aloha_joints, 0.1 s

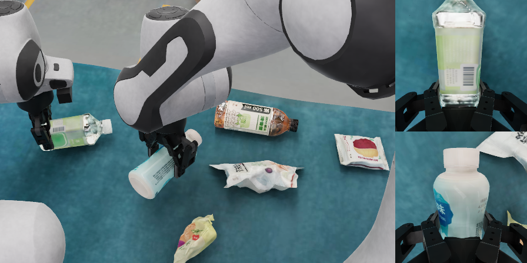R joints 12 19 28 -133 -4 144 28, 364 93 85, -15 3 -99, -50 -86 5, 59. L joints 18 14 -1 -147 2 161 39, 425 377 48, -1 1 -100, -94 -35 1, 50. Camera -179 -65 829, 65 11 -76, 17 -99 0
[0.315, 0.241, -0.022, -2.574, 0.038, 2.808, 0.686, 0.59, 0.212, 0.330, 0.494, -2.320, -0.068, 2.517, 0.487, 0.69]

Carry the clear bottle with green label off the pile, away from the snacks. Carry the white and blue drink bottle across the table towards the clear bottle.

[0.320, 0.286, -0.022, -2.560, 0.033, 2.843, 0.698, 0.21, 0.280, 0.462, 0.439, -2.248, -0.153, 2.576, 0.561, 0.23]
